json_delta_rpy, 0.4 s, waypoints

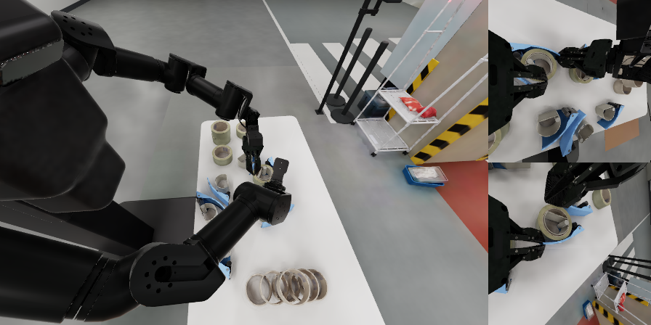R 570 65 31, 25 57 -78, 91 -40 0, 2. L 480 117 76, 3 -46 -89, -100 -1 -3, 2. Camera 403 -301 717, 5 60 -80, 100 -7 0

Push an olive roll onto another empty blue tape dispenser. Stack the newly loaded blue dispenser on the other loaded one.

{"right": {"rotation": {"roll": -0.1, "pitch": 0.0, "yaw": 0.0}, "grip": 0.00}, "left": {"position": {"x": -1.5, "y": 1.6, "z": 12.2}, "rotation": {"roll": 0.0, "pitch": 0.1, "yaw": 0.3}, "grip": 0.19}}
